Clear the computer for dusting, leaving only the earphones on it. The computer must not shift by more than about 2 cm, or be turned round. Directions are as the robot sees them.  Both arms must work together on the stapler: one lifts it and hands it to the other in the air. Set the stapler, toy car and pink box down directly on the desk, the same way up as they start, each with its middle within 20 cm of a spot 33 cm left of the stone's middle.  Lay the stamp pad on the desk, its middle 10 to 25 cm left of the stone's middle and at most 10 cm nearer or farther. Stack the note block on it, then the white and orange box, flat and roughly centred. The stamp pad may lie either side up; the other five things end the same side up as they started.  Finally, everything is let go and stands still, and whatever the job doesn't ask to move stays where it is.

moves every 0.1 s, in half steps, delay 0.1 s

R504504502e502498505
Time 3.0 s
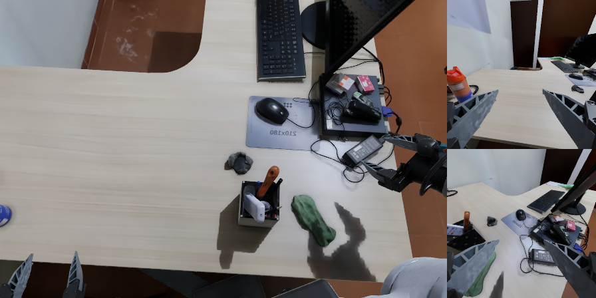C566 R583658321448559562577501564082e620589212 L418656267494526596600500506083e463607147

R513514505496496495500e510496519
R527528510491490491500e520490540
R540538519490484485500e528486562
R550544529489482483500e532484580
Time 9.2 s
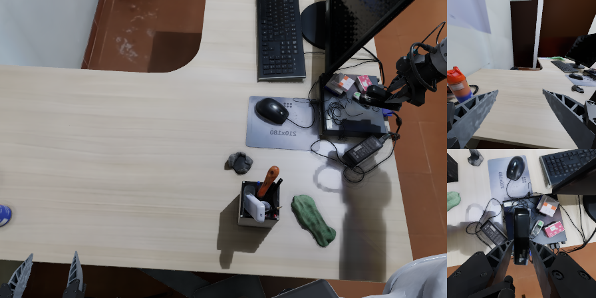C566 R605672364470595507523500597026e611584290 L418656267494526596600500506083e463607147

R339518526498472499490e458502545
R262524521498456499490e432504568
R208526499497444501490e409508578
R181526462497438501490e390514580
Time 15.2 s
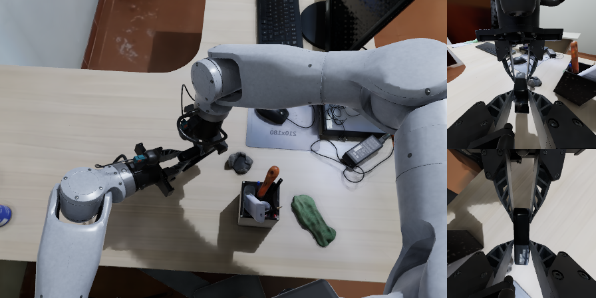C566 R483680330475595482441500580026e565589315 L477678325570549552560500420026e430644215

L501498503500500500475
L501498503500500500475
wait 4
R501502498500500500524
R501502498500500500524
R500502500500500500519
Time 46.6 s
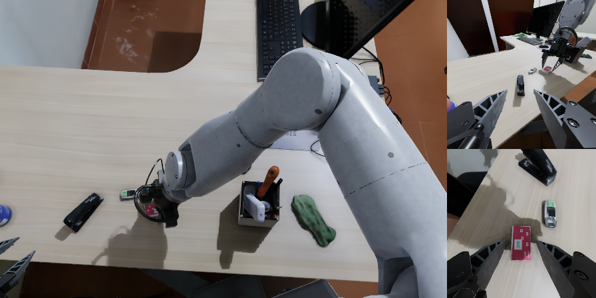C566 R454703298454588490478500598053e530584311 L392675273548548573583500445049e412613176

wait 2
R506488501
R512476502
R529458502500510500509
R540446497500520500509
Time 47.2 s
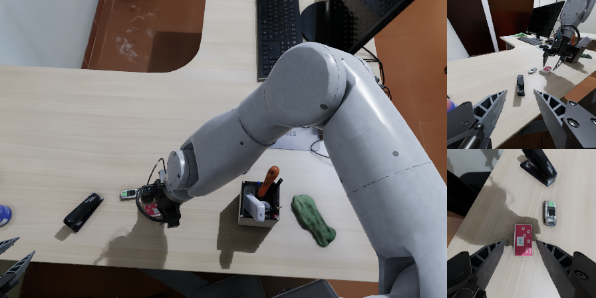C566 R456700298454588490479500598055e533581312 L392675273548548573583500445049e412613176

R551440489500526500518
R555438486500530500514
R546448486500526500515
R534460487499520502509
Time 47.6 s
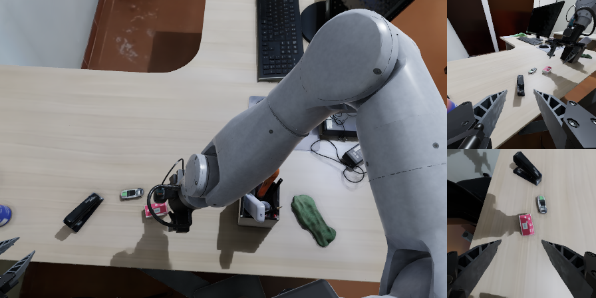C566 R466690295454589499498500600076e542573314 L392675273548548573583500445049e412613176

R517478493499510502505
R504490500
R498496504
hold
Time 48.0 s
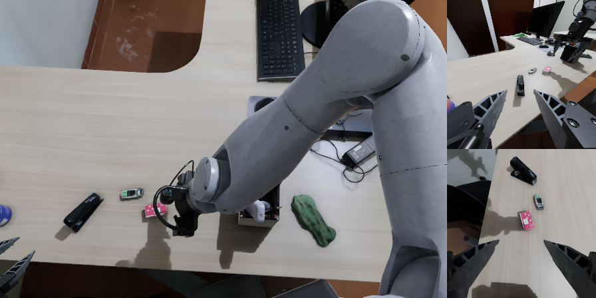C566 R469686294453588502504500600082e547570314 L392675273548548573583500445049e412613176

hold
R495494522501510503500e511502501
R487486584503536511500e531510505
R490478667508568520500e557522508
R528472746512598524500e583534506
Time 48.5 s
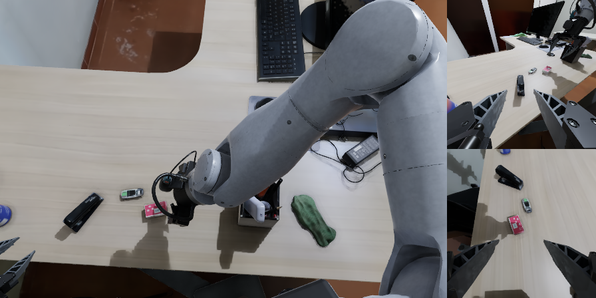C566 R467684306450585512522499598082e551572315 L392675273548548573583500445049e412613176

R600472798512624524500e604540501
R589488686506578514500e569526498
R651496680507586508500e574528489
R757498720507628508500e596538481
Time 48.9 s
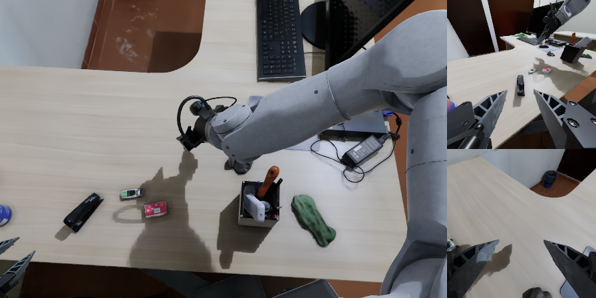C566 R483679352461577551579500561082e567578315 L392675273548548573583500445049e412613176

R702502653506590506500e575526483
R731510598504586502500e571522477
R808512580500616500500e583526467
R731510551501580498500e561518474
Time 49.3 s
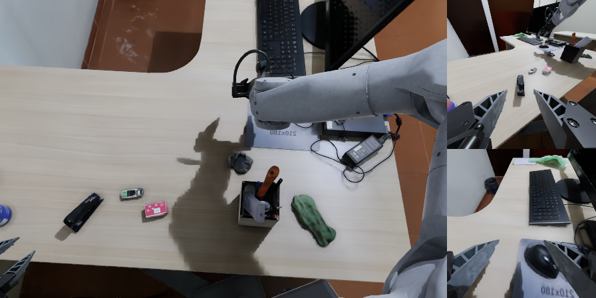C566 R531679382506574567599502490082e581583311 L392675273548548573583500445049e412613176

R694512506500566500500e550514474
R703510485498574499500e548512473
R672508483497558496500e542510477
R566504490498522499500e517504489
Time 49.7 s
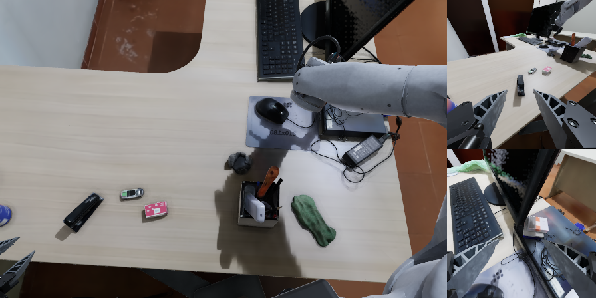C566 R574681384540574554580500440082e592586306 L392675273548548573583500445049e412613176

R514500499
hold
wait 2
R505510503
R506520506
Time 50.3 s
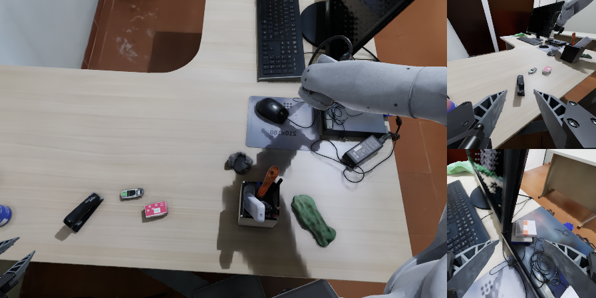C566 R579682384543574551577500436082e594586305 L392675273548548573583500445049e412613176

R501516503
R498514504
R499516506
R502520505
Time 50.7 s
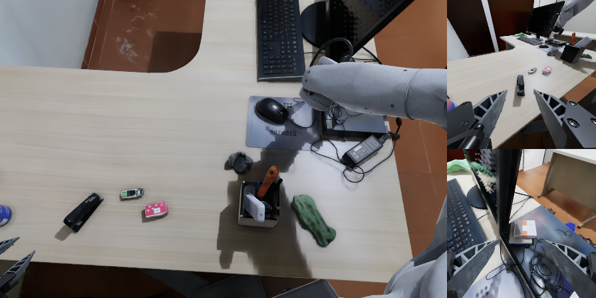C566 R581685385544574551576500435082e593588305 L392675273548548573583500445049e412613176

R500518504500498500500
R498514504
R498512504
R498512504
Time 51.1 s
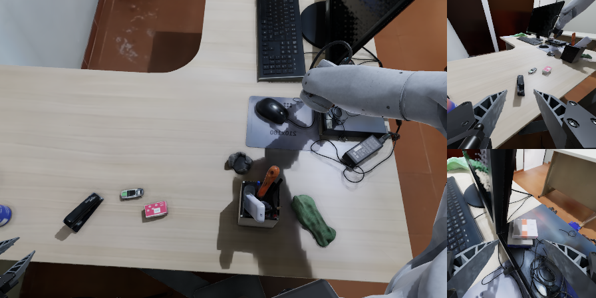C566 R582688386543574551577500436082e592590306 L392675273548548573583500445049e412613176

R498514504
R498512504
R498510504
R498510504
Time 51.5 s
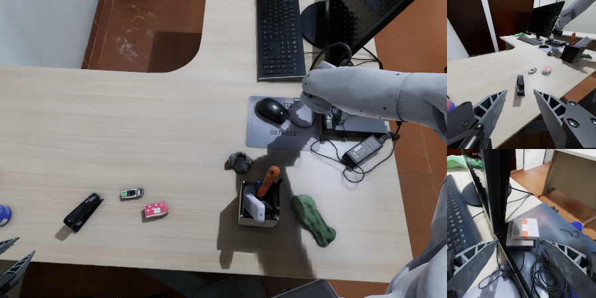C566 R583690386543574551577499436082e591591306 L392675273548548573583500445049e412613176

R496510503
R496508503
R496508503
R496510503
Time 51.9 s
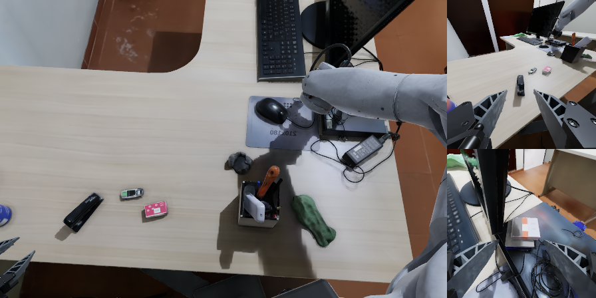C566 R583692387543574551577499436082e590592306 L392675273548548573583500445049e412613176

R496506503
R495502502500498500460
R495500502500498500460
R496500500500498500460
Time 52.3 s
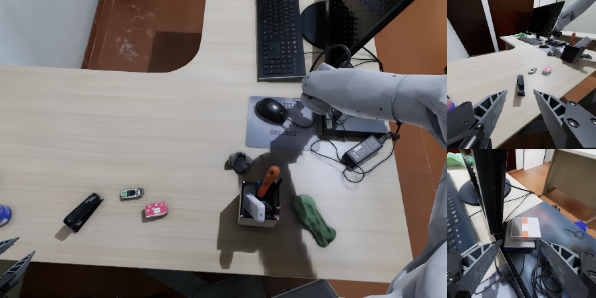C566 R583693387543574551577499436061e590593306 L392675273548548573583500445049e412613176

R496502500500498500460
R496502500500498500460
R497502501500498500460
R498498499
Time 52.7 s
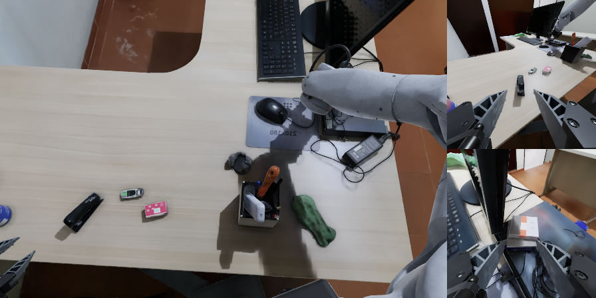C566 R583692387543574552577500436053e590593306 L392675273548548573583500445049e412613176

R501494498
R505492498
R512488499
R510492498
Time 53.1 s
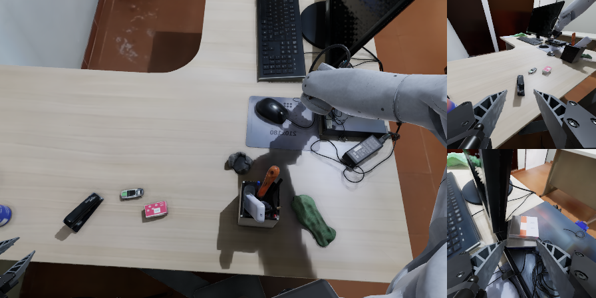C566 R582692387542574552578500437053e590592306 L392675273548548573583500445049e412613176

R506496501
R504498500
R504498500
R504498500
R504498500
R504498502
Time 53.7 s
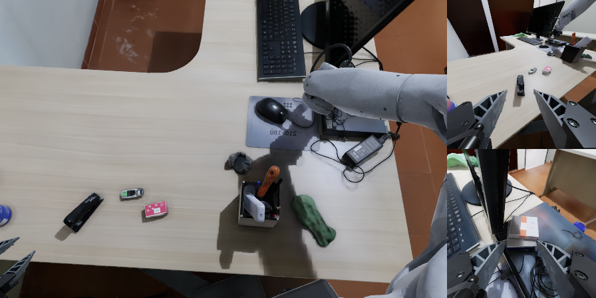C566 R583691387542574552578499437053e591592306 L392675273548548573583500445049e412613176

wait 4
R510500498500496500490
R517500493500492500490
R526502489499488502490
R527502487499486502490
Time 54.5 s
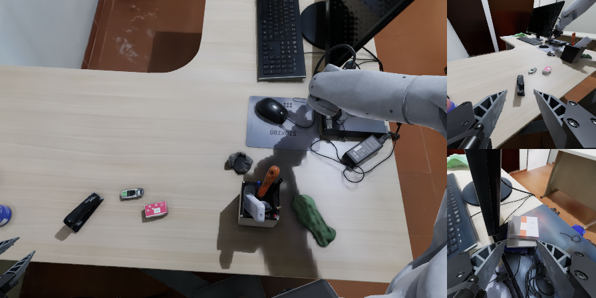C566 R585691386540574554580500441053e594591304 L392675273548548573583500445049e412613176

R532500487500488500490
R526500489500490500490
R526502489500490500490
R526502489500488500490
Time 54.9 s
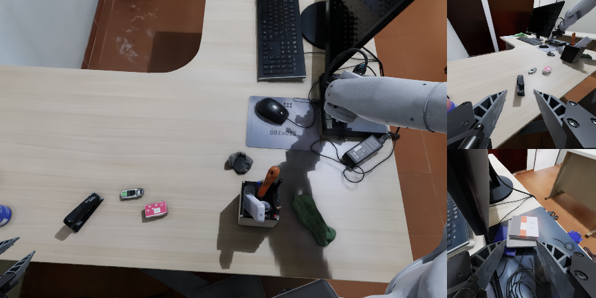C566 R591691384535574558586500448053e600589300 L392675273548548573583500445049e412613176

R528502485500486500490
R527500487499488502490
R529502488497490501490
R528500490500488500490
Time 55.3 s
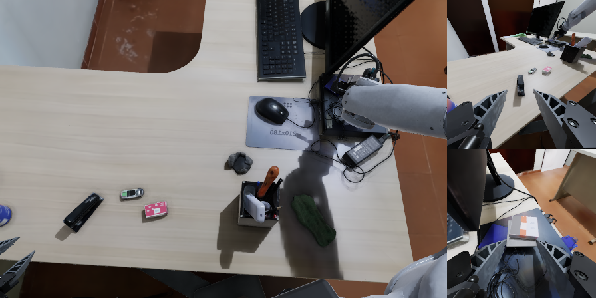C566 R596691382529574561591500458053e606587295 L392675273548548573583500445049e412613176

R527502487500486500490
R528502485500488500490
R529502488500490500490
R529506488499490502490
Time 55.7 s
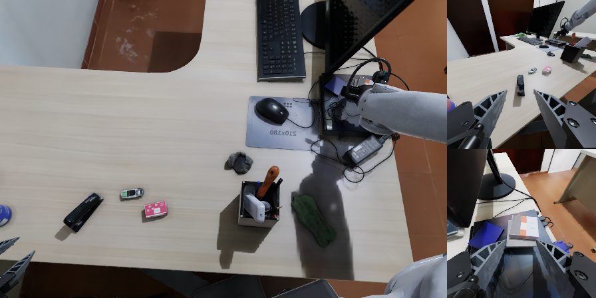C566 R601691380523574563594500466053e610587291 L392675273548548573583500445049e412613176

R529506488500490500490
R523504492
R515512492
R514518494499498502490
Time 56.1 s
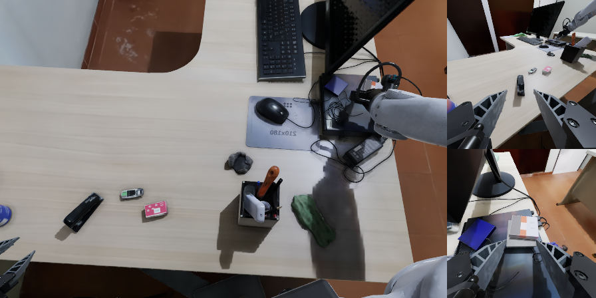C566 R606692379520574565596500471053e612586288 L392675273548548573583500445049e412613176

R510518494
R502512496
R496508500498500499531
R496504500500500500531
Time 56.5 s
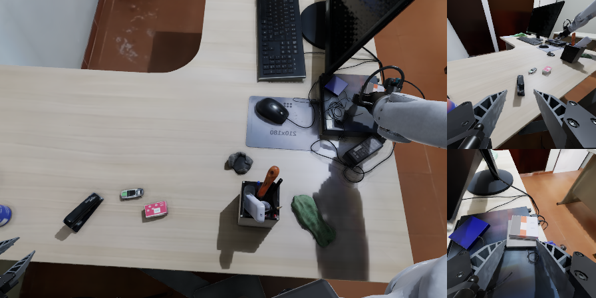C566 R608695378519574564596500471055e612587289 L392675273548548573583500445049e412613176

R496502500500498500526
R495504497499498502507
R496504498
hold
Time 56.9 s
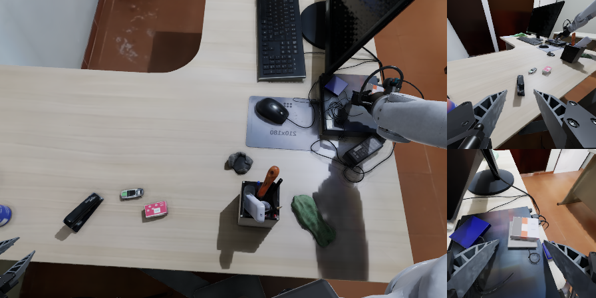C566 R607695378519574565596500472082e612587289 L392675273548548573583500445049e412613176

hold
R496486491
R493470483
R482448470500502500496
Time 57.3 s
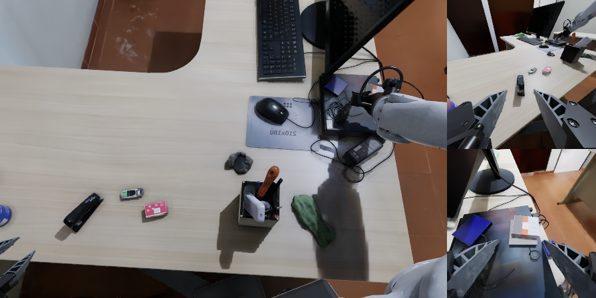C566 R606693377519574564596500472082e613586287 L392675273548548573583500445049e412613176

R468432463
R457434466503500504492
R460442472503500504493
R479466484
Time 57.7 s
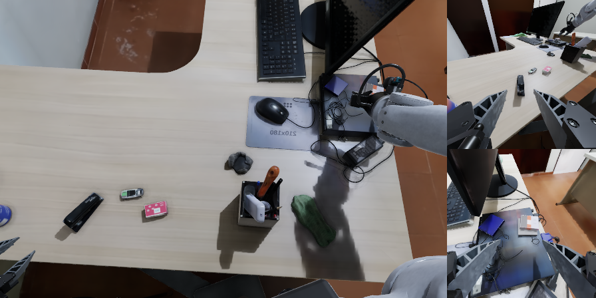C566 R600682369519575564596499472075e619584278 L392675273548548573583500445049e412613176

R494486499
R501496503
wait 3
R496498507502502501500e495500509
R486496522502510501500e483496532
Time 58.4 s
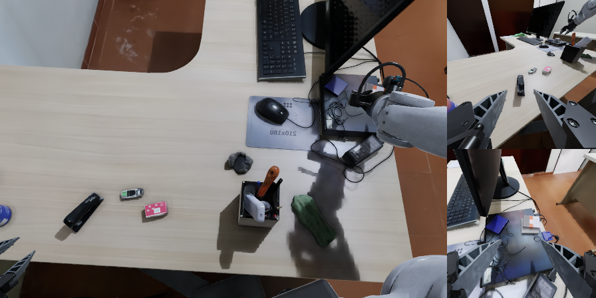C566 R598679368519574564596500472073e620583276 L392675273548548573583500445049e412613176

R470494539502518501500e464494563
R449488554502524501500e446490585
R435486554503528499500e429486596
R423484547501528498500e414482597
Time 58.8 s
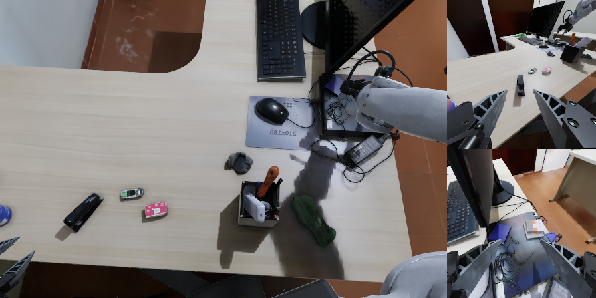C566 R594678375529574560589502455073e613582287 L392675273548548573583500445049e412613176

R419484534499528497500e408480587
R422480524499526497500e412482571
R433484512499520497500e425484551
R456490506501510498500e452490531
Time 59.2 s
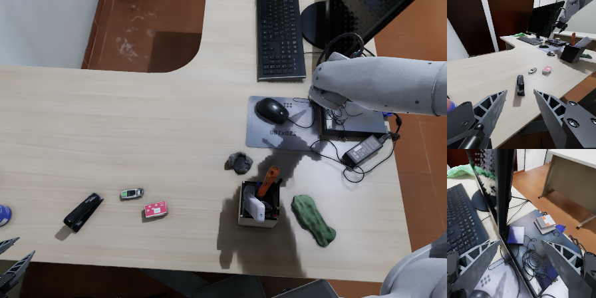C566 R580675380543575551576500436073e597579303 L392675273548548573583500445049e412613176

R478496502e477496513
R496500500
hold
hold
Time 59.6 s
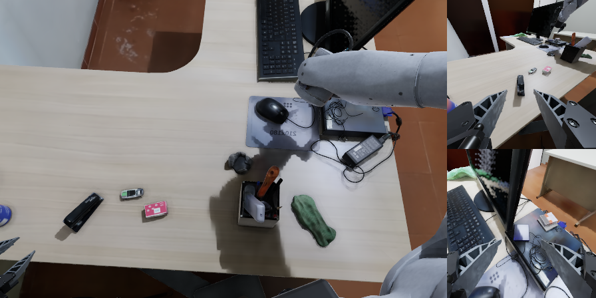C566 R576674381544574550575500434073e592578306 L392675273548548573583500445049e412613176

hold
R501510503
R503516506
R506524506
R505528507
R503526506
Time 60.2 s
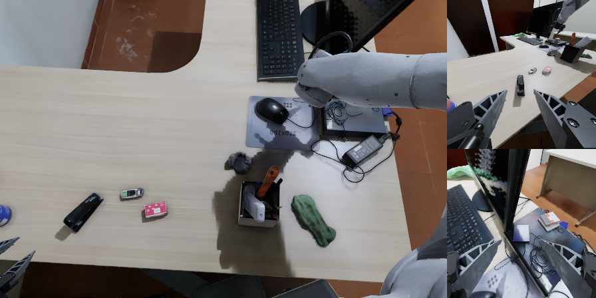C566 R577678382545574550575500433073e591579307 L392675273548548573583500445049e412613176

R503526506
R505528507
R506524506
R506524506
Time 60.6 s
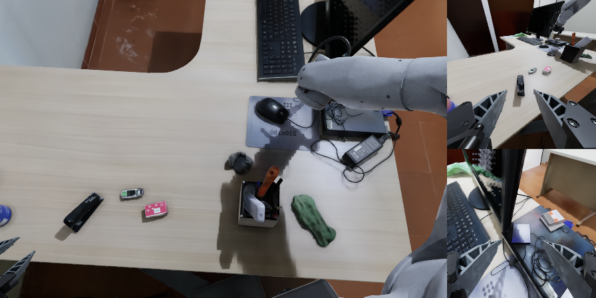C566 R579683384545574550575500433073e589582308 L392675273548548573583500445049e412613176

R504528509
R503526506
R504526505
R503526506
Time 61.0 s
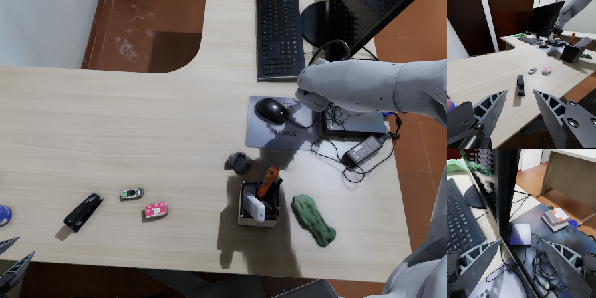C566 R580687385545574550575500433073e587586308 L392675273548548573583500445049e412613176

R503524506
R503526506e496528498
R505528507e496532498
R506522501
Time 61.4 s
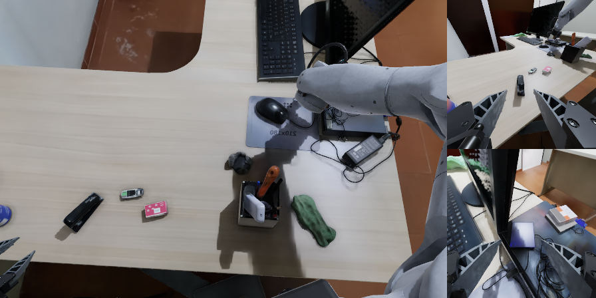C566 R581692387544574551575500434073e586589309 L392675273548548573583500445049e412613176

R504514500
R498510504
R499508502500500500460
R497504501500500500460
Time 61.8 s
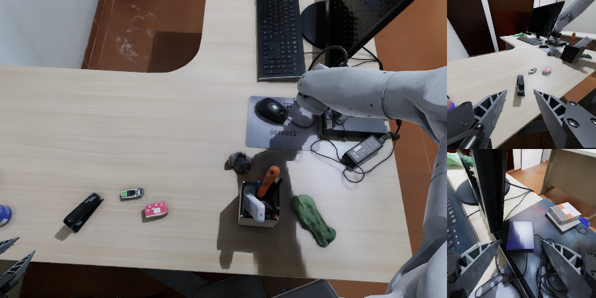C566 R582695387545574550575500433066e585592309 L392675273548548573583500445049e412613176

R497502501500500500460
R498502499500500500460
R498502499499500502460
R498502499499500502460
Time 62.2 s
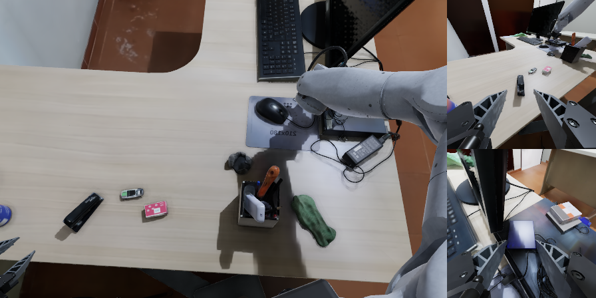C566 R582695388545574550574500433049e585592309 L392675273548548573583500445049e412613176

R494486490
R492470482
R492444460
R492428439
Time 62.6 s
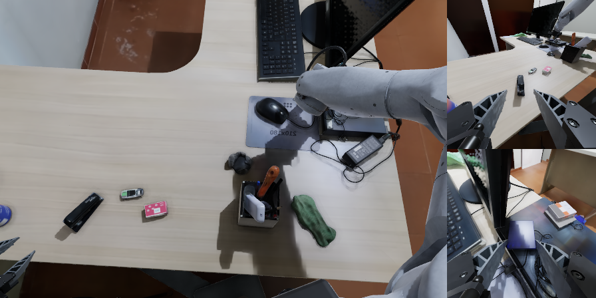C566 R580691384544575550575500434049e588589308 L392675273548548573583500445049e412613176

R493436442
R493446453
R499470477
R502488496
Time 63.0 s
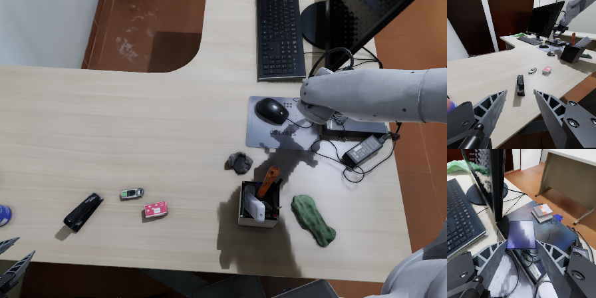C566 R578680373544575550575500434049e596581304 L392675273548548573583500445049e412613176

R506496501
R504498500
R504498500
R504498500
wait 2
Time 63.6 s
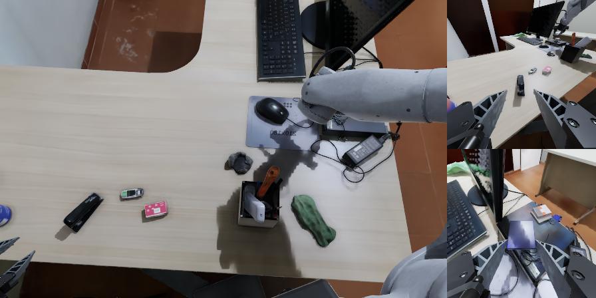C566 R578679373544575550575500433049e596581303 L392675273548548573583500445049e412613176

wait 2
R484502505501494498490e490502506
R436508514500476496490e470506518
R366518517499452493490e443512535
R298530508499432493490e416520544
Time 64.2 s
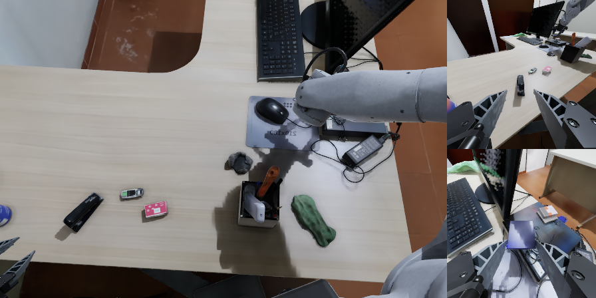C566 R571680375540573555582498442049e592582306 L392675273548548573583500445049e412613176

R245544482498416495490e394530546
R208554440496406495490e379538540
R192558393494402499490e369544530
R311538417495442502490e417528515
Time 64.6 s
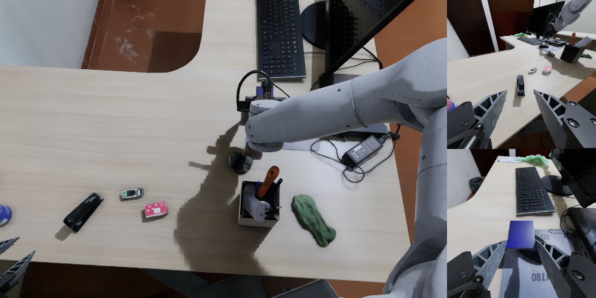C566 R520688370505572569600494498049e573587313 L392675273548548573583500445049e412613176

R326534394495446502490e420530505
R291534357496430503490e403538498
R273534318492424507490e393540493
R333524341493442505490e416532487
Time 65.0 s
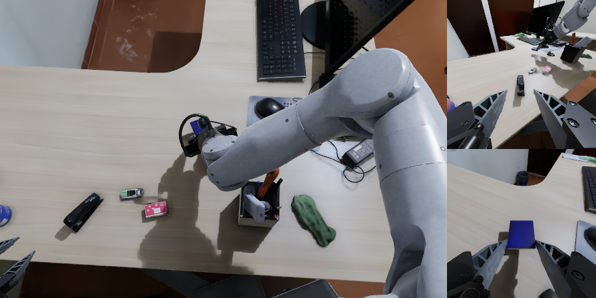C566 R479694346473573562590496544049e555593315 L392675273548548573583500445049e412613176

R403512396495464504490e448520491
R460504452496486503490e478508495
R490502485
R497502494
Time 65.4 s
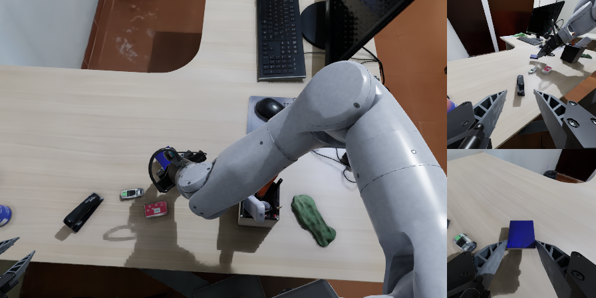C566 R462696329458574553579500562049e546597313 L392675273548548573583500445049e412613176

R496502495
R497500496
R497500496
R497500496
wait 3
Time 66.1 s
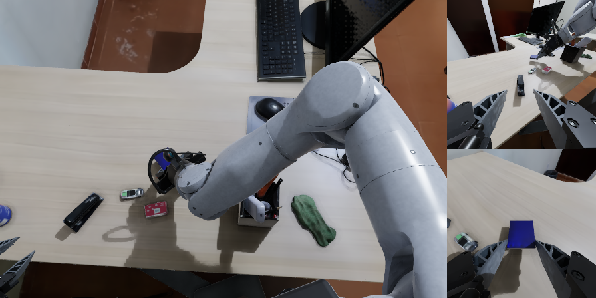C566 R462697329458574552578500562049e545597313 L392675273548548573583500445049e412613176

hold
R500510500
R500520500
R500526500
R500530500
R500522500
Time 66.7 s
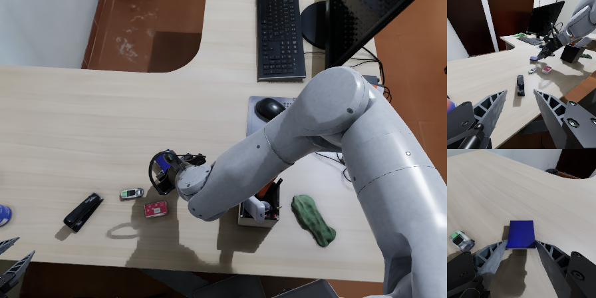C566 R462700329458574552579500562049e544600312 L392675273548548573583500445049e412613176

R502514501
R501510503
R501508503502498501522
R500504500502498501522
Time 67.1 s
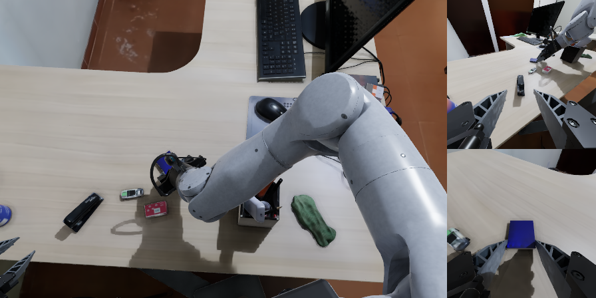C566 R462703329458574552578500562050e544602312 L392675273548548573583500445049e412613176

R500502500501500498518
hold
hold
hold
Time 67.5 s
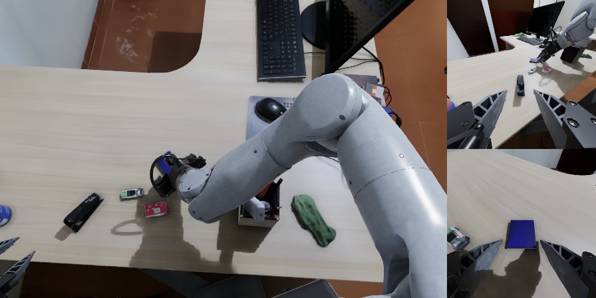C566 R462704328458574552578500562069e543602312 L392675273548548573583500445049e412613176

hold
R511484501
R518468500
R544448519500500500505
R565436535500500500505
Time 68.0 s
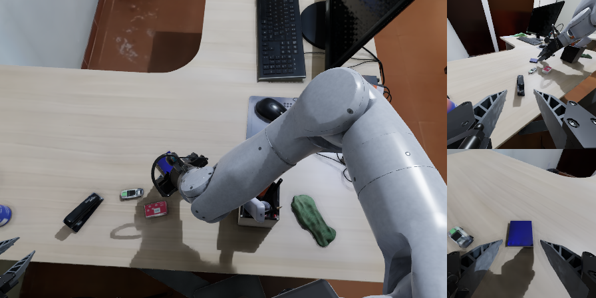C566 R465698328458575551577500563071e549596313 L392675273548548573583500445049e412613176

R577428548502502501506
R576426549
R578428548502502501505
R577426550
